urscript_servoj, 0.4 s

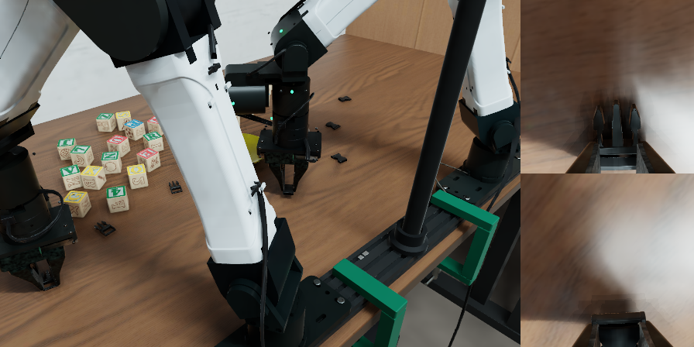R joints 53 112 72 -50 -1 101, 209 24 22, -2 -1 -100, -75 -66 2, 18. L joints 30 107 63 -45 0 44, 272 414 13, 0 0 -100, -22 -98 0, 18. Camera -212 458 456, 62 -54 -56, -65 -76 0
servoj([0.9298, 1.9589, 1.2577, -0.8727, -0.0174, 1.7548]) # right
rq_move(206) # right
servoj([0.5235, 1.8757, 1.1061, -0.7929, -0.0018, 0.7638]) # left
rq_move(207) # left

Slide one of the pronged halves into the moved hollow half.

servoj([0.9446, 1.9738, 1.2494, -0.8479, -0.0140, 1.7893]) # right
rq_move(255) # right
rq_move(255) # left
